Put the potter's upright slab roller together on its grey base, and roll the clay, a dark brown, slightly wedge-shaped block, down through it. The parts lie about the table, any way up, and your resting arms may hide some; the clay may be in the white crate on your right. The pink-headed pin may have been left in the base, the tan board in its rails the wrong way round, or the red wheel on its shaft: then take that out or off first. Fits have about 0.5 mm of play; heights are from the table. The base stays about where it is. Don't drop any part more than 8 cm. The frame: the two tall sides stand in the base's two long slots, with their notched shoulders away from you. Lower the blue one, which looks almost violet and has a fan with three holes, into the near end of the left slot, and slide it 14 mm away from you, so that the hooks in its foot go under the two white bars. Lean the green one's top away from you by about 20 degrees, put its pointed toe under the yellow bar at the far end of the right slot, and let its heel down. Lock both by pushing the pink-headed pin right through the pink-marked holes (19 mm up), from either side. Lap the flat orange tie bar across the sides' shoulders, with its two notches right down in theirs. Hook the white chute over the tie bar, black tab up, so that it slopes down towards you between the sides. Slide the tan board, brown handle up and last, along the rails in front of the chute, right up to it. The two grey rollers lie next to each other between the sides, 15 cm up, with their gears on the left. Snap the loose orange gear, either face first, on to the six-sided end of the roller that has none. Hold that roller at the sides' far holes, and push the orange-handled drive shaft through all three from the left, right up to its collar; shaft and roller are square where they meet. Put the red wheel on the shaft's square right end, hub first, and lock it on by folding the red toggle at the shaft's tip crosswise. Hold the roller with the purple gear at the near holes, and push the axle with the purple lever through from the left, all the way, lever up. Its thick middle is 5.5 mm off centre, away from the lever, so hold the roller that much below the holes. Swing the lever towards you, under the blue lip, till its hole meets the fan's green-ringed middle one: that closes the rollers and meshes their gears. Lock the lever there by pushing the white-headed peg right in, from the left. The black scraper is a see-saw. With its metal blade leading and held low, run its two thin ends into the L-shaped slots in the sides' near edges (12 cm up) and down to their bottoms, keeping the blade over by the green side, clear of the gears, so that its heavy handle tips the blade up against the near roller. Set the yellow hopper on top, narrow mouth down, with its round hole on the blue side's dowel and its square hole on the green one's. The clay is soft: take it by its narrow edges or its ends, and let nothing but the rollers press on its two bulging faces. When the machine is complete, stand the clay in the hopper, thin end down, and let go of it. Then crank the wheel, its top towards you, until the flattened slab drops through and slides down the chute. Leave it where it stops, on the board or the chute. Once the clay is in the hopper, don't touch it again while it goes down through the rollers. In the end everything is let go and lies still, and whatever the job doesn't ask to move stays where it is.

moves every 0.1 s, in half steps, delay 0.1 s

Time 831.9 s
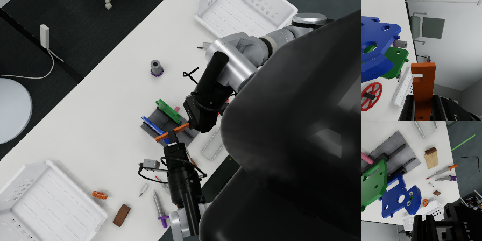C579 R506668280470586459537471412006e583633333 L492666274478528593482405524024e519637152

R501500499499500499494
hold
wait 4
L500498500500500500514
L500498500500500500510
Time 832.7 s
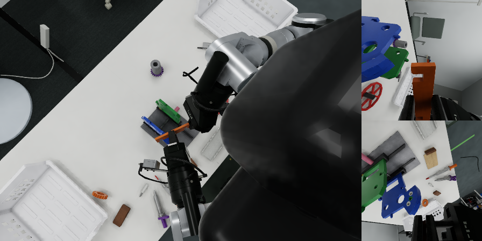C579 R506668280470586458537470412006e583633333 L492666274478528593482405524024e519637152

L500500500500500500507
hold
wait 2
L502498490
L504494483
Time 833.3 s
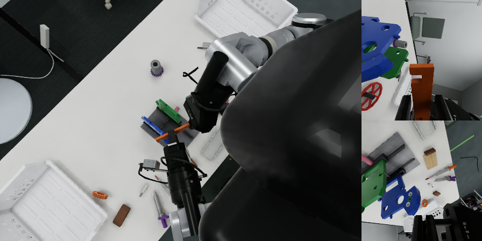C579 R506668280470586458537470412006e583633333 L492666273478528593481405524033e519636151

L505494482
L504496483
L504496483
L504496486
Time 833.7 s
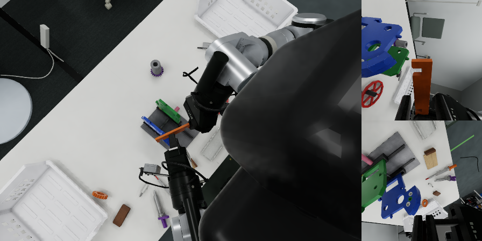C579 R506668280470586458537470412006e583633333 L493665270478528593481405524033e520633149

L503498489
L502498490
L502496490
L502496490
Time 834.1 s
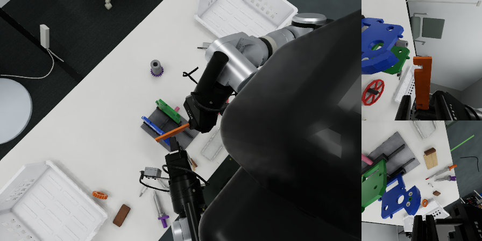C579 R506668280470586458537470412006e583633333 L494664268478528593481405524033e521631147

L502498490
L503498492
L502498493
L502496493
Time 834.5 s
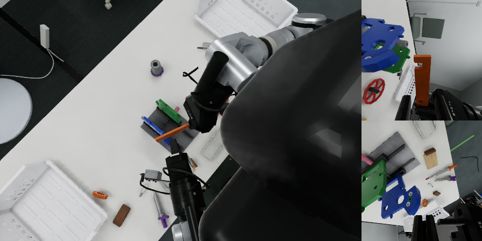C579 R506668280470586458537470412006e583633333 L494664266478528593481405524033e521629146

L502496490
L502498490
L503498492
L502498493
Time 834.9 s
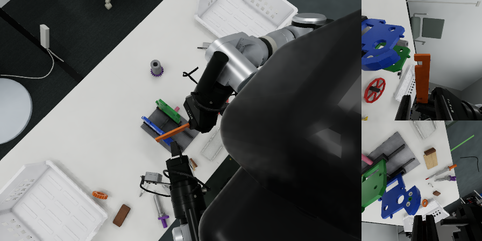C579 R506668280470586458537470412007e583633333 L494663265478528593481405524033e522628144

L502496493
L502498493
L502498496
hold
